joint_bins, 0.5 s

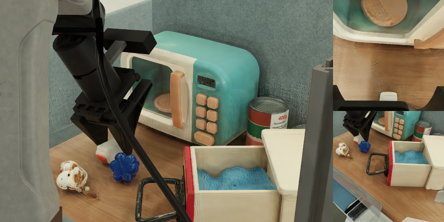R joints 38 110 72 -32 21 30, 330 202 22, 47 -10 -88, 4 -99 13, 50. Camera -203 -337 448, 70 57 -43, 63 -78 0

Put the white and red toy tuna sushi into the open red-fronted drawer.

128 128 127 129 128 128 176
